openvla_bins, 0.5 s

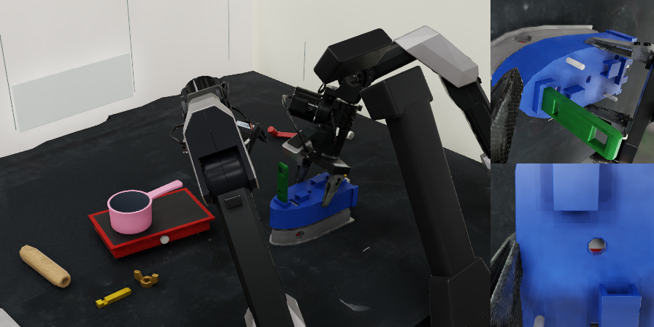R 132 58 1455, -30 92 25, -61 -39 69, 80. L 14 -5 1394, 39 32 86, 38 -91 16, 93. Camera 843, 0 -87 -49

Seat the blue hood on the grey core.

128 128 128 128 128 128 172 128 128 128 128 128 128 254
